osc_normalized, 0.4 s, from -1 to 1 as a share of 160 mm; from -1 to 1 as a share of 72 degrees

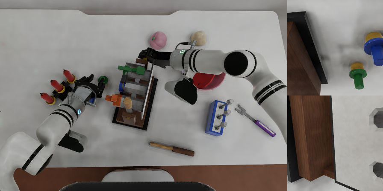R 462 -22 115, 37 62 -69, 17 69 70, 20. L 392 135 90, 72 -26 -64, 34 94 -1, 29. Camera 149 3 782, 27 -3 -96, -1 -100 3

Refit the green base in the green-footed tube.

[0.000, 0.000, 0.000, 0.000, 0.000, 0.000, 1.00, 0.079, -0.048, -0.167, 0.000, 0.000, 0.000, -0.05]
